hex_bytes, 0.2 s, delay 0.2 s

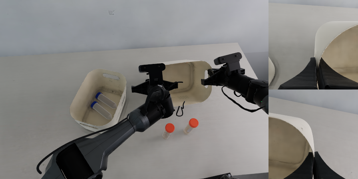R 310 546 417, -20 60 77, 96 -4 28, 3. L 70 558 379, -3 64 77, 100 -5 7, 4. Camera 733, 0 85 52, 100 0 0

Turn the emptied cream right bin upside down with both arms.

7CA8048277FB8297F5FFF7C780582580D82E7FEFE0
